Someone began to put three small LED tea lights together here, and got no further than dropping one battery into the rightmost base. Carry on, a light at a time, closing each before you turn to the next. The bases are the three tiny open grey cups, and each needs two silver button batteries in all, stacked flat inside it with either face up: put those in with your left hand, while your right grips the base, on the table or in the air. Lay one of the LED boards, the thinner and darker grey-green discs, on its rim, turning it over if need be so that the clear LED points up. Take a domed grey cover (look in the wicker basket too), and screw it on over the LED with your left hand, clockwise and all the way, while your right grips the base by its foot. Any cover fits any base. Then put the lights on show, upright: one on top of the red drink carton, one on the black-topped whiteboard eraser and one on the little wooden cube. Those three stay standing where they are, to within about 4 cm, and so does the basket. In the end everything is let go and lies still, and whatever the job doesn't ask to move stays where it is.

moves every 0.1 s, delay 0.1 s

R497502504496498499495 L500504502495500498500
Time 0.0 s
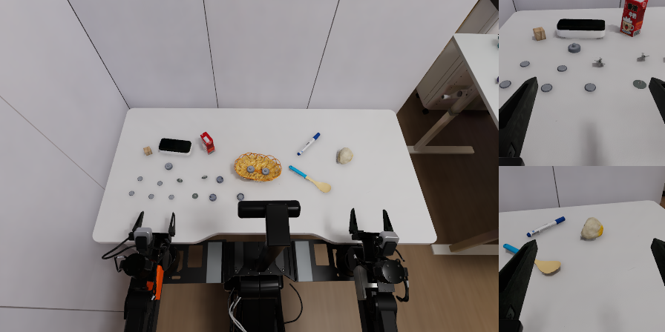C562 R588702320505490599600507495095 L422713323503505600600501497094

R493504509493496498495 L500508504490500497500
R487505516488492496489 L500510507480499495488
R485503521486490495491 L501509509474499493488
R479502527484486495485 L502505513469499492484
R473499530485482495489 L504503516467499493490
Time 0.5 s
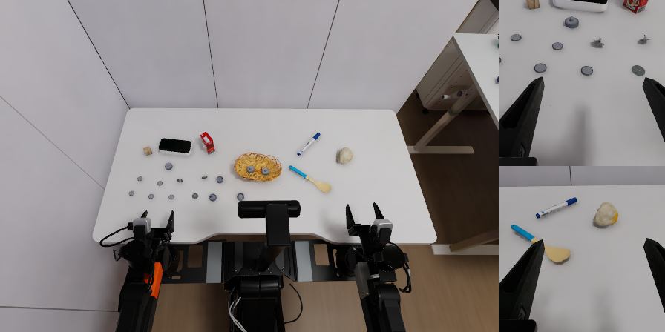C562 R583704327493506600600502507081 L422716325503530595600491500082

R466498532487478495484 L512499521467503494485
R459498531489474495489 L517497524468505495489
R451501529491471495484 L524497528469506497484
R446503527492470496489 L531498530469509498489
R438507522493468496485 L542502531470512501485
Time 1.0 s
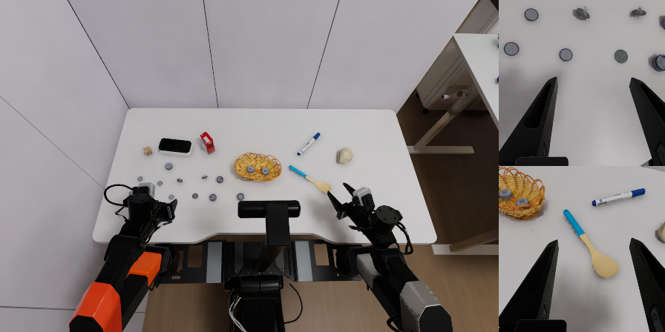C562 R563703340455525586588498547056 L429714333513570570598481500059

R434510518495467497491 L547505532471511503490
R430515510496466497495 L558511529473513506489
R430520505497467497500 L564515527474514508493
R437521498498471498500 L570522519476515510500
R445521494499475499500 L574528513477514512500
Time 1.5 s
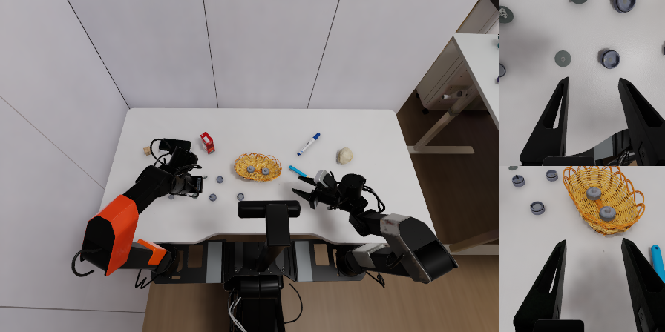C562 R531709345419533548550500586046 L453714345519593532598484490042

R456519491499480500500 L569532503481512512500
R463517491500483500500 L564534499484511512500
R474513493500487500500 L550531494488509510500
R481509495500491500500 L542528493491507509500
R490504498501495500500 L529522492494505507500
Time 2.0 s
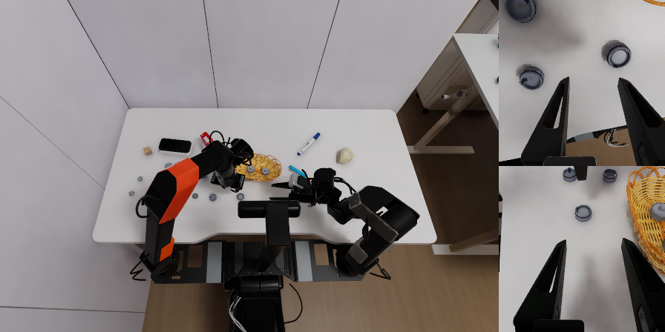C562 R513717341408534522523501597046 L481725346506600505597495476041

R495500498 L523516495496504505500
R498499500 L511510497498502503500
R498499500 L506505499
R499498500 L502502500
R499499500
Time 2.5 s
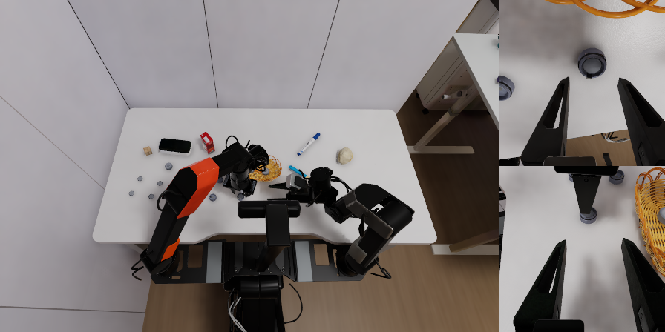C562 R512718341408534519521501598046 L487730344501600500596499473041

hold
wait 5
L500507501
L499514502
L497517501
L497516501
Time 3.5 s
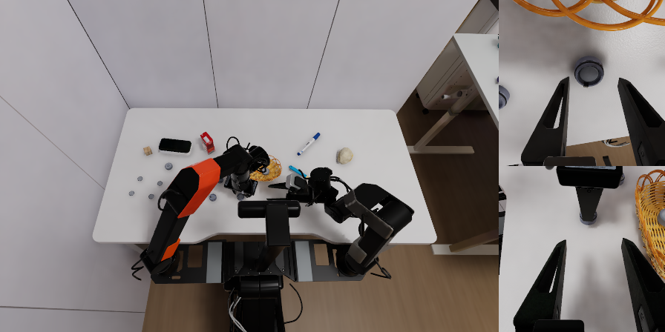C562 R511718341408534519520500598046 L488733345501600501596499472041

L498511500
L498508500
R490501501500501501500 L498504500500500500477
R480503502501502503500 L498502500500500500477
R467506502501502504500 L491493500499500500486
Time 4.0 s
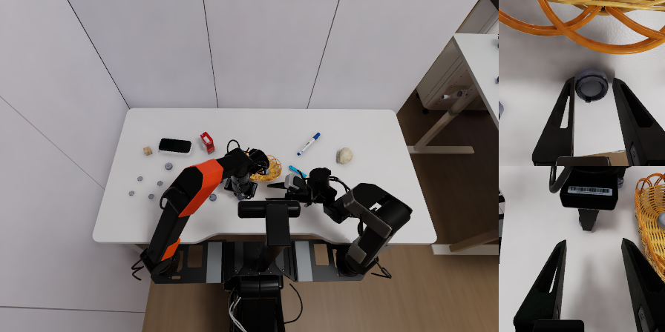C562 R509717341407532520521499598046 L488737345501600500596499472029

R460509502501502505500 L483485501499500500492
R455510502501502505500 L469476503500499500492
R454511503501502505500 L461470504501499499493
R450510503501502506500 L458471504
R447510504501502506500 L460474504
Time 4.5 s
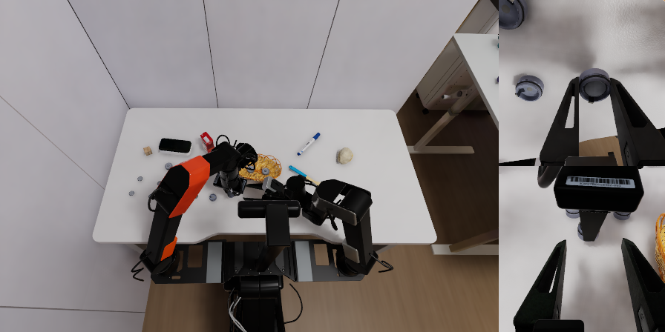C562 R489721343406523526526499596046 L477730346500600499596500471026

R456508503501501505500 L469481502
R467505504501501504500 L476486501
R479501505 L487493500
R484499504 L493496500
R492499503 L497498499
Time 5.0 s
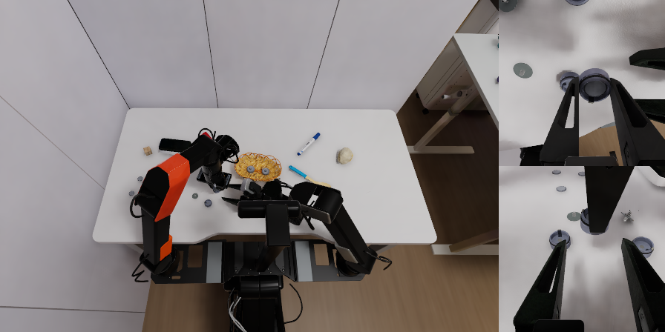C562 R472723345405516528528499596046 L466724347501600500596499472026

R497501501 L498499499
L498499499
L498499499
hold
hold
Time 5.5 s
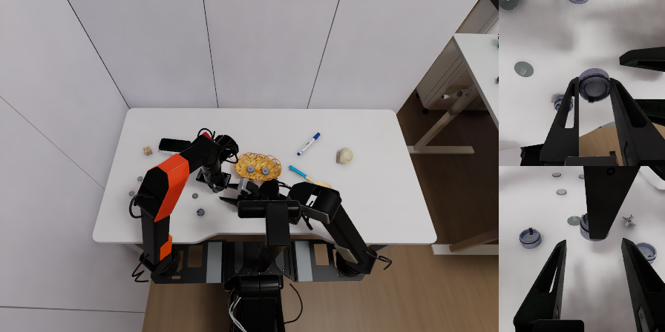C562 R471723345405516528528499596046 L466723347501600500596499473026

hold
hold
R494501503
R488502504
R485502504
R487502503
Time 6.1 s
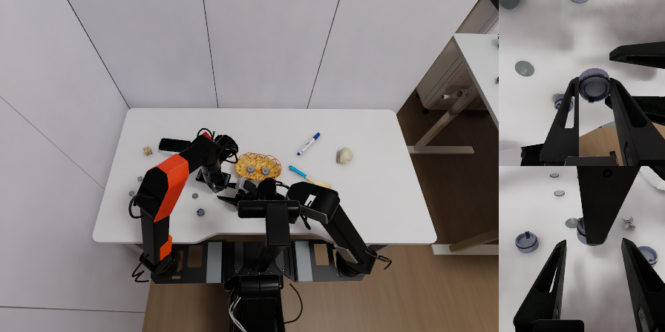C562 R468724347406517528529500596046 L466723347501600500596499473026

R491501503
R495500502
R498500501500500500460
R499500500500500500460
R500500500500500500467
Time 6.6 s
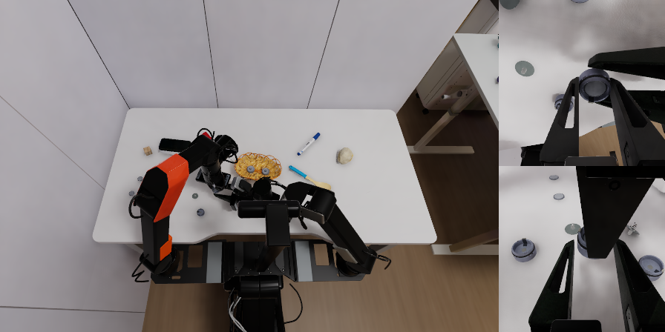C562 R465724347406517528529500596029 L466723347501600500596499473026

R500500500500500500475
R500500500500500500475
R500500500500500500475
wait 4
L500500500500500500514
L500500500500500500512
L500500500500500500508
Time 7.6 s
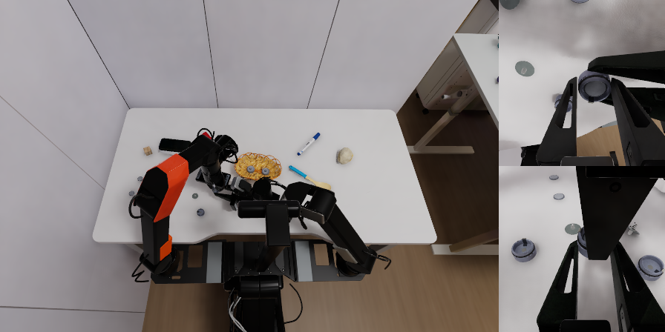C562 R465724347406517528529500596025 L466723347501600500596499472033

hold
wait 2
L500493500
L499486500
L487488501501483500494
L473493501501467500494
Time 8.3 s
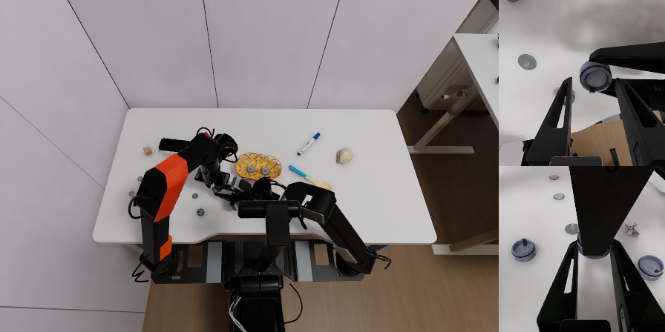C562 R465724347406517528529500596025 L464721346500600499597499477036

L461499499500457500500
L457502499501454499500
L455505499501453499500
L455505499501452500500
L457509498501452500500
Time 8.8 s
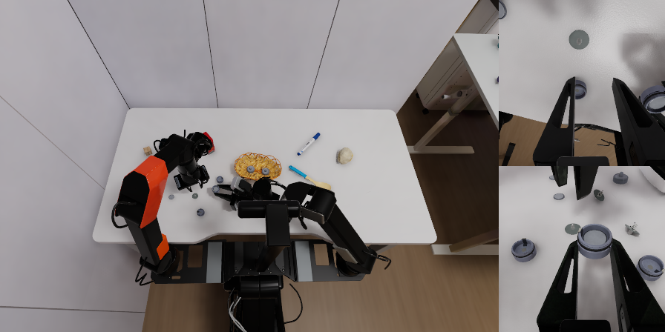C562 R465724347406517528529500596025 L447722345500600499586500551032

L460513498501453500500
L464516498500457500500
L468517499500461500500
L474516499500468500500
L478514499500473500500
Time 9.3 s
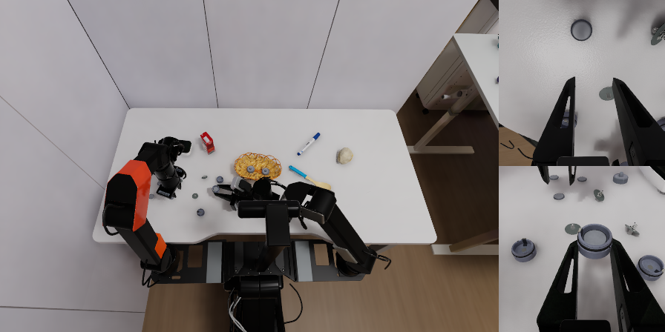C562 R465724347406517528529500596025 L430729344500600500528500596032

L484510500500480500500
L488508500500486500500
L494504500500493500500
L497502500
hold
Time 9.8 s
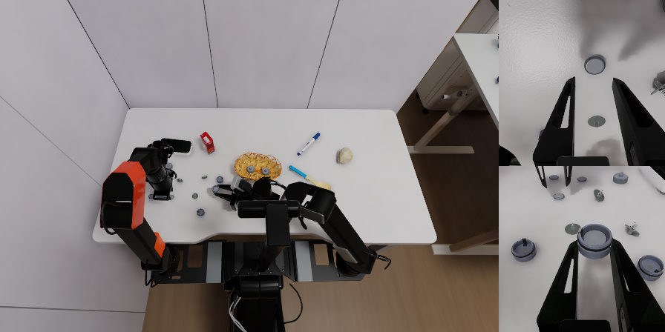C562 R465724347406517528529500596025 L424732344500600500502500600032

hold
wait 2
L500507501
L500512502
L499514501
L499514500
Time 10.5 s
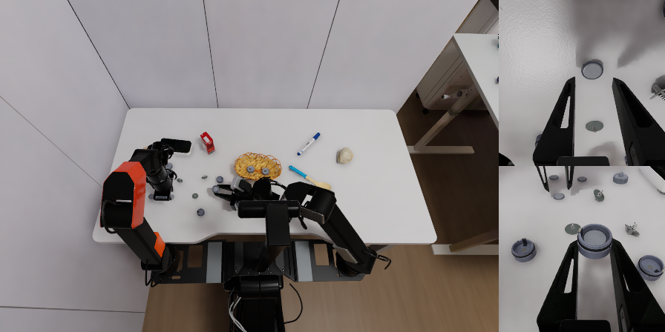C562 R465724347406517528529500596025 L424734345500600501502499600032

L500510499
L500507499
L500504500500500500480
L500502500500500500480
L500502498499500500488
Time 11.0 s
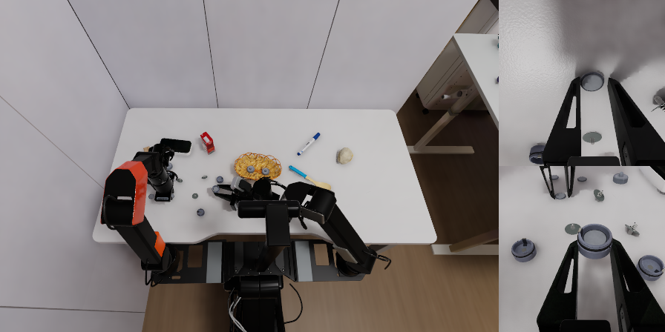C562 R465724347406517528529500596025 L424738346500600502502498600021

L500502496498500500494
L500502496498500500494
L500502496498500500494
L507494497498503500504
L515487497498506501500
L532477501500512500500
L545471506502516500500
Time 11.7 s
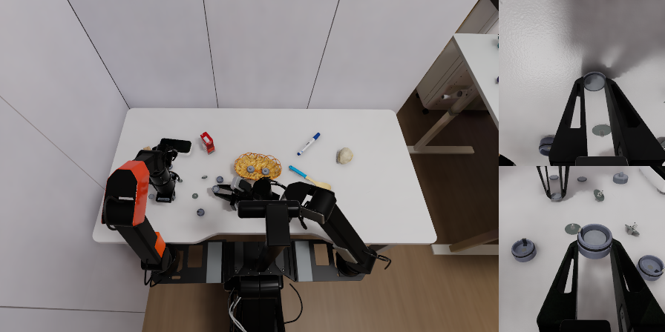C562 R465724347406517528529500596025 L427735343500600498506502600018

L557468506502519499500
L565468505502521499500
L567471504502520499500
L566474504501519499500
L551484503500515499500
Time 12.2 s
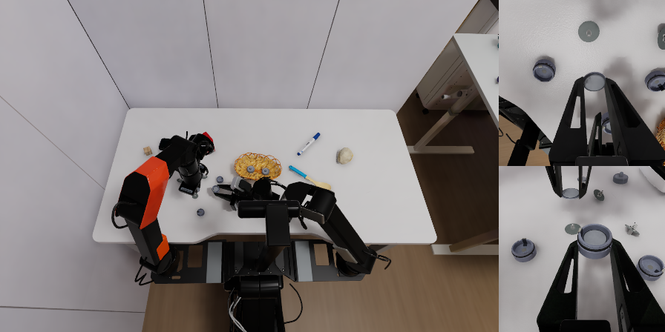C562 R465724347406517528529500596025 L453721345499600500535500594018

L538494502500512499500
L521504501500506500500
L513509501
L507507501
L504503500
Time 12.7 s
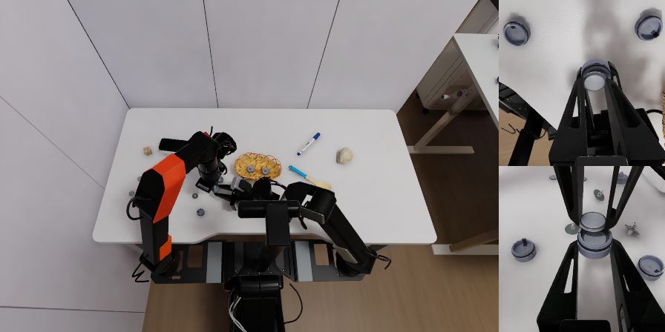C562 R465724347406517528529500596025 L465719345499600500546500589018

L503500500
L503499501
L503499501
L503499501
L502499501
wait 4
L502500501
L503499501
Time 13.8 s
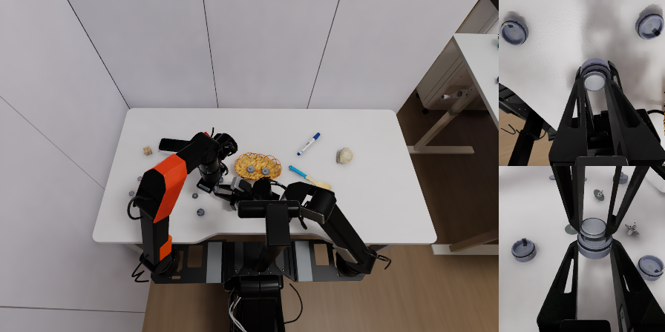C562 R465724347406517528529500596025 L466720345500600501546500589018

L502500501
hold
hold
hold
hold
L498499499
L497499499
L497499499
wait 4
L498499499
hold
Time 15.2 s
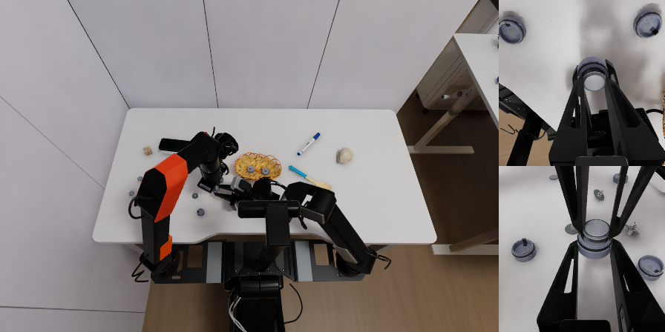C562 R465724347406517528529500596025 L466720346500600501547500588019

hold
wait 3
L502502500
L503504500
L503503500
L501502500
